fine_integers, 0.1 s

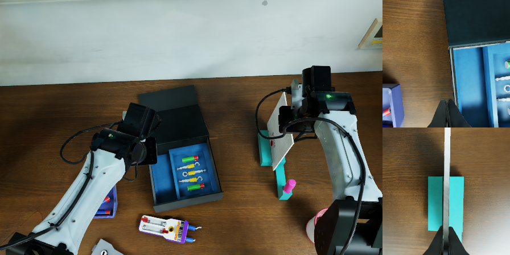R 467 -276 177, 35 6 -94, -5 -100 -8, 3. L 402 132 162, 35 3 -94, 6 -100 -1, 0. Camera 60 -7 941, 47 0 -88, -3 -100 -1
46699,-27551,17730,-30251,960,-5370,321,40196,13184,16220,-30739,-933,-5579,0

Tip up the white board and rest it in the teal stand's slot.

46666,-27665,18332,-30149,856,-5540,0,40203,13182,16229,-30738,-934,-5587,0
